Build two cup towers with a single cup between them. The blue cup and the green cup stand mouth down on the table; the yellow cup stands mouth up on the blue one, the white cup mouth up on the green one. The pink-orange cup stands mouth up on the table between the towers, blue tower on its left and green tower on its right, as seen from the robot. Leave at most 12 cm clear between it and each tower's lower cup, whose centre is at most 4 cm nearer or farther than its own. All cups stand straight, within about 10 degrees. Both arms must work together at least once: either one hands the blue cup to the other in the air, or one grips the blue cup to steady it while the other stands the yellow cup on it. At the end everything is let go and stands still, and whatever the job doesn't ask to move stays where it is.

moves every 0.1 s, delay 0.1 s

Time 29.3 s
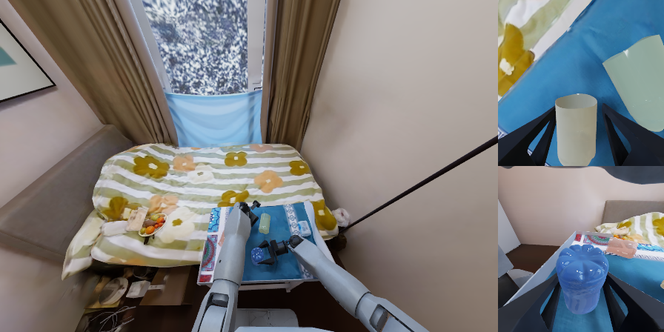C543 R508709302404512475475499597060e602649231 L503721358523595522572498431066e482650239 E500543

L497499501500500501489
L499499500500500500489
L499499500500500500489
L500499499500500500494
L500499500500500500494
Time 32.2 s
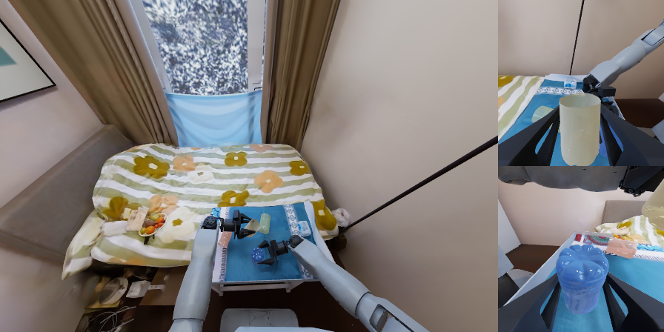C543 R508709302404512475475499597060e602649231 L510674322600503499500491400059e459656215 E500543

L501486454506501477500
L509482451506499477500e500497456
L515499456503499482500e492496464
L507519467501499489500
L495524488500498496500
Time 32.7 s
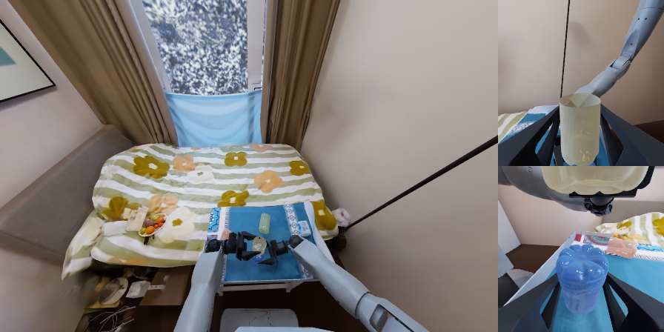C543 R508709302404512475475499597060e602649231 L512673301596471498498500400059e458655200 E500543

L498515498e478497504
L503504501e478498505
L498500502
L493499503
L499497502
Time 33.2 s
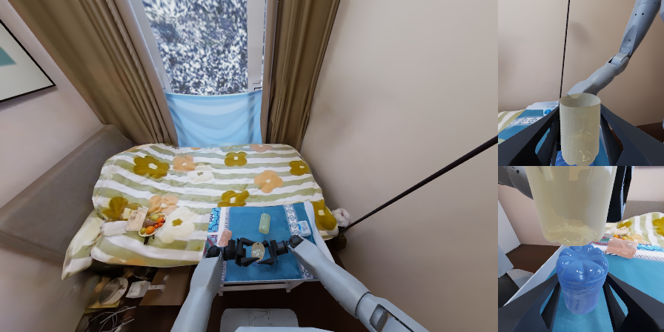C543 R508709302404512475475499597060e602649231 L511678300595470499499500400059e453655200 E500543

L502497501
L502497501
L501497501
L501497501
L501498500
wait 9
R497503497499500501508 L499502500500500500508
R495507493 L499506500
R495509494 L499510500e478496506
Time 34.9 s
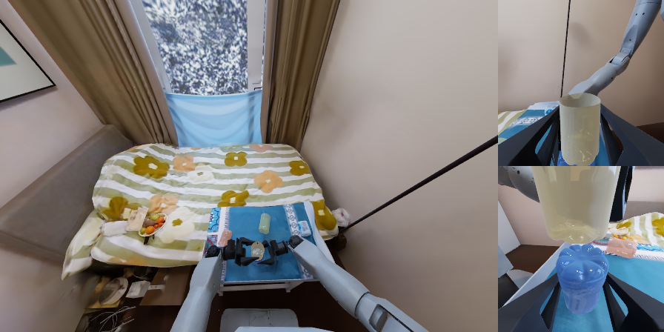C543 R508710301404511475475499597060e602649231 L511679301595469499499500400059e452655201 E500543

R497508497 L499511500e472496508
R498505498 L494509500
R499502498 L489508504
L495507502500499501500e481496506
L500506500e478495507
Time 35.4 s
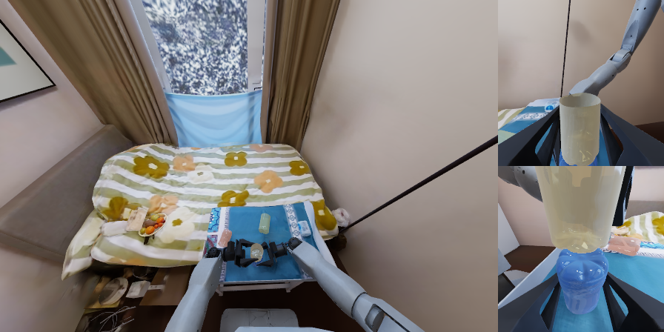C543 R507713301404510476475500597060e600650231 L512683301595468500500500400059e445654204 E500543

L496508499
L491507503
L496504502e486496507
L499503500e484495507
L496505500
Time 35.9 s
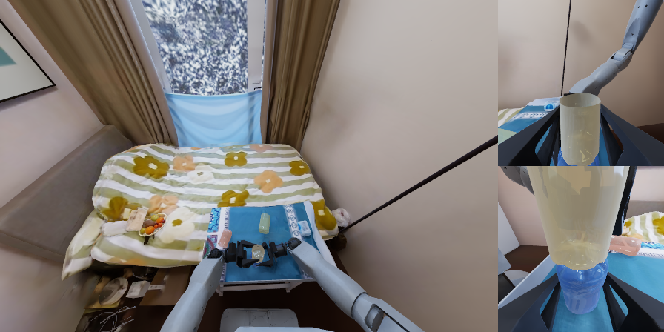C543 R507713300404510475475499597060e600650231 L513687299595468498498500400059e440654206 E500543

L492502504
L496500502
hold
hold
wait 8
L500498500499500500526
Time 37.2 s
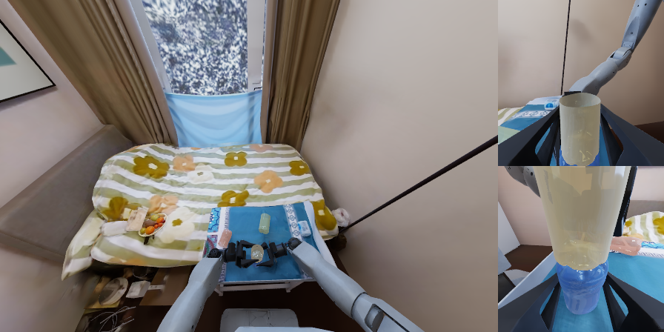C543 R507713300404511475475499597060e600650231 L511687300595469499499500400059e438653208 E500543

L500498500499500500526
L500498500500500500516
L501497500
L501497500
L501498500
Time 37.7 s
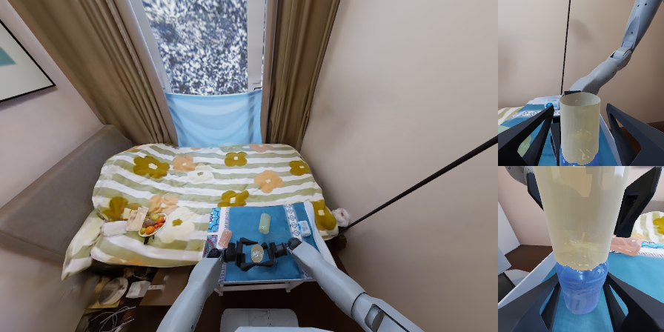C543 R507713300404511475475499597060e600650231 L511687300595469499499500400084e436653207 E500543

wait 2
L500498500
L497498500
L495497500
L487494500
L479493500e473491502
R500498500499500500529 L469490499499499501500e464488499
R500498500499500500529 L461491499499499503500
R500498501500500500517 L464490503497493506500
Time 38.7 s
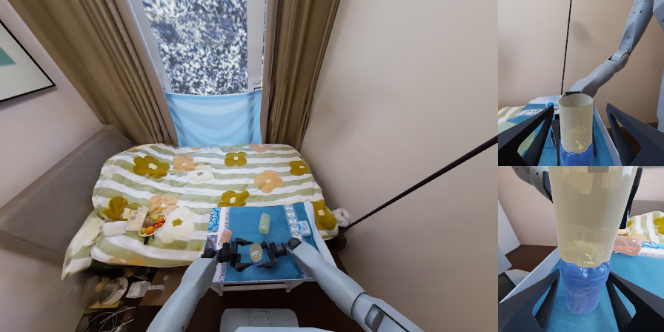C543 R507713300404510475475500597086e600650231 L500684301595470501501499400084e428650205 E500543

L475493500495489508500
R504497501 L483497492494488509500
R508496503 L485499491493488508500
R525488508 L486499494492488508500
R542481512 L486498496493487509500
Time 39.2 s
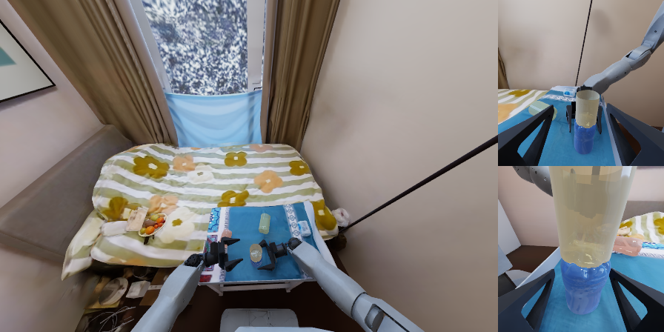C543 R509712300404509473473500596088e602648232 L489682303595486527526490404084e417644192 E500543

R543479521509496491500 L487498497494487509500
R534481527516492484500 L488497497494487508500
R517478531520490482500 L489500496493487508500
R504476532521490483500 L490500496493488508500e492485475
R500481526521489482500 L490501497493488508500e494486477
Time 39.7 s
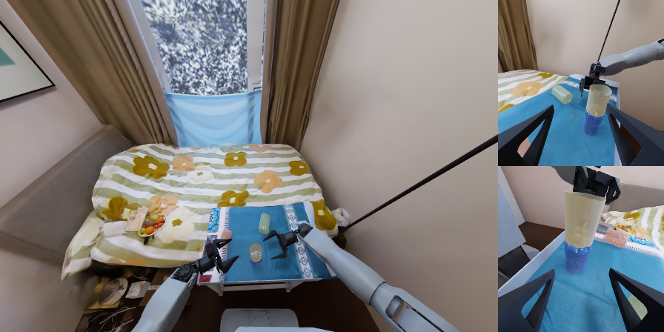C543 R523704311414540468459485590088e614642238 L482682304586505551551486415084e413639179 E500543

R501484524521490482500 L489501499493487509500
R501485523520490482500 L489501501493487508500
R502486522520490482500 L492503500493487508500
R501484524521490482500 L493505501493487508500
R500483524521489482500 L494504502494487507500
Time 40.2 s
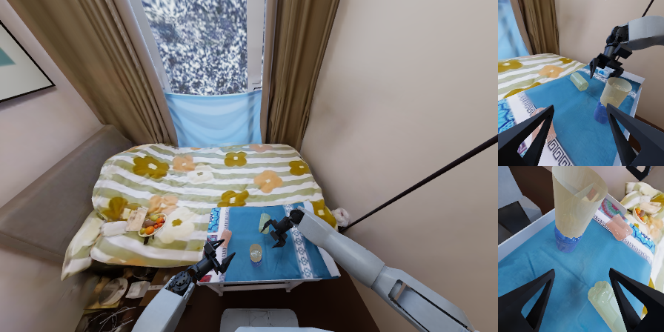C543 R523700321440576474436473572088e617637248 L476685306568525569573487432084e414635170 E500543

R501483523520489482500 L494505504494486507500
R501483523520490482500 L494506505494486508500
R500483524520490482500 L495507505493487508500
R500484523520490482500 L495507506493487507500
R498484525520490482500 L494508508494486507500
